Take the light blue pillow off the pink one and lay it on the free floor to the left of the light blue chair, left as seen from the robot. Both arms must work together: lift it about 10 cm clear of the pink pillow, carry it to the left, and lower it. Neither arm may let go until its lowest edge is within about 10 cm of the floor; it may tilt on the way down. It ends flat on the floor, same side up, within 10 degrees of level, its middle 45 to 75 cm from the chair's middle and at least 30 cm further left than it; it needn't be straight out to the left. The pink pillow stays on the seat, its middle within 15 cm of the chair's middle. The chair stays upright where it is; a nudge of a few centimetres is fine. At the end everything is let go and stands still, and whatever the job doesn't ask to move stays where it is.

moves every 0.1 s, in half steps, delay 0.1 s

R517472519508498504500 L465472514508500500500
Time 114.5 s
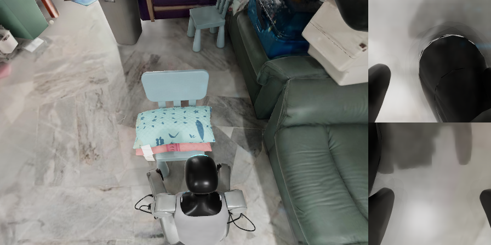C558 R571849307509597524596485523078e560759286 L453846305493597523600507498077e465758285

R536446540516496509500 L428446530514502501500
R543420579525494513500 L404420561524502501500
R541414589527494516500 L406414569524502499500
R535408582527494516500 L414410563524502499500
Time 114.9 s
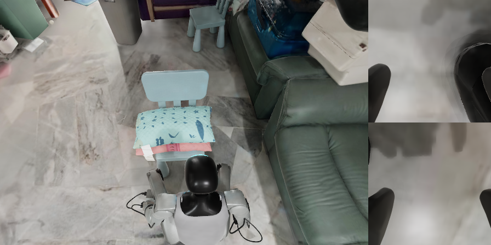C558 R578839313502594533596488527078e566756277 L439836310493595532600509497077e460755278

R538404576525496513500 L417408557524502499500
R533394584529492510500 L422398560526508504500
R527388586532488506500 L430392560528512506500
R515382585532482500500 L450386563528520508500
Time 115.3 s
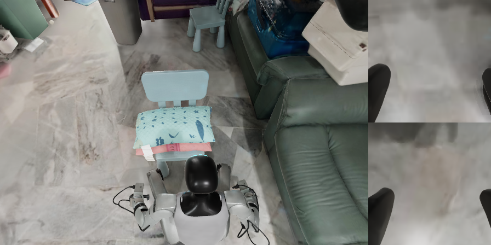C558 R583823325495589545594490531078e573751273 L426820318493590544599511493077e452750274

R509376587534478496500 L460382566529524512500
R501376584535474490500 L476382565529528514500
R499376584535472486500 L484380565529532518500
R491382578535472482500 L498386562529534518500
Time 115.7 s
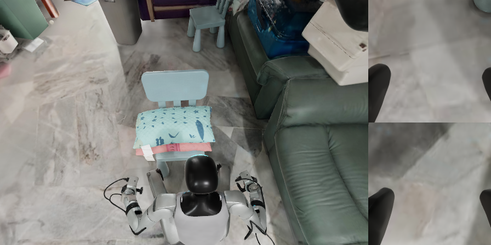C558 R583804338490580559588479544078e578747272 L421802327496583556596519479077e447745270

R490388572533472480500 L507388558529534520500
R490392568533470478500 L515392555529534522500
R492396566533470476500 L519394553529534522500
R486400563533470476500 L527400552529532522500
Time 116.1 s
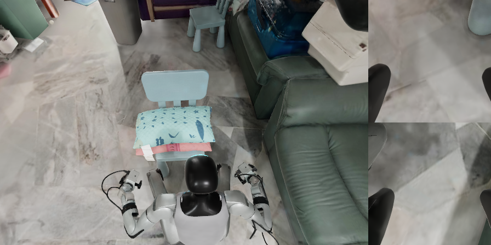C558 R581788348486571569576463554078e582743273 L424787334500574567587533463077e444740267

R484400561535470476500 L531400550529532524500
R483404557534470474500 L537406546529530524500
R483406557534470474500 L541406544529530526500
R483414553534470474500 L552412541531528526500
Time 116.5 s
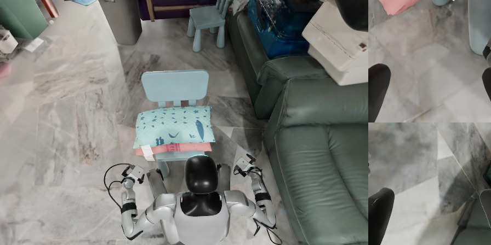C558 R577775357481561577559444559078e585741276 L431774341506564576575548454077e443738265

R483418549536470474500 L560414542531526526500
R488436537527476480500 L548434533525520521500
R494450528521484485500 L535454522517512515500
R497460520517490489500 L527466516513508513500
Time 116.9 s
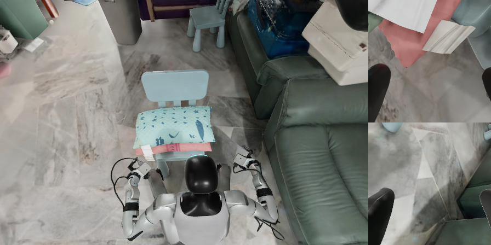C558 R574767363476553581543431558078e587739280 L440765346510555583563561452077e443737264

R497464518517490489500 L525468513513508511500
R499466518515492491500 L517472511512506509500
R501466518515492491500 L517474511512504509500
R501466518515492491500 L521472511512504509500
